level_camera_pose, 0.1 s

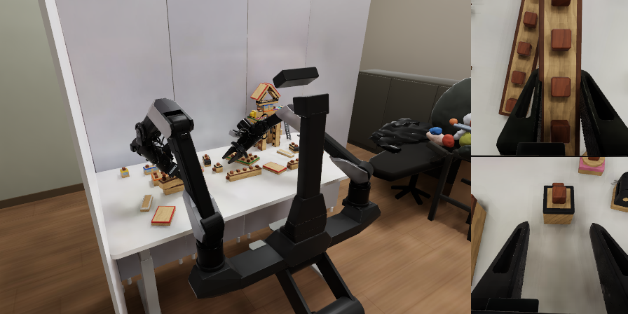R -37 560 1221, -76 50 -42, -48 1 88, 50. L -219 529 993, 44 79 41, 68 0 -73, 31. Camera 613, 0 41 91, 100 0 0
R491640555424550458452501588050 L445632498544579541568500427031

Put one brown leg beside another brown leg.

R491640555424550458452500588052 L450638498549579536559500419000
